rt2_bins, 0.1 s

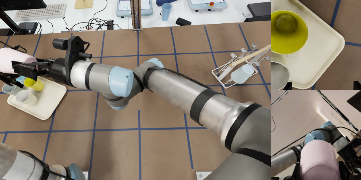R 440 318 450, 26 96 0, 68 -18 -71, 62. L 533 544 151, -22 -35 -91, 27 -92 28, 87. Camera 181 -22 795, 42 4 -91, -2 -100 -5

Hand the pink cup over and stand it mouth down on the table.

0 128 128 128 128 128 128 194 134 134 126 137 122 133 0
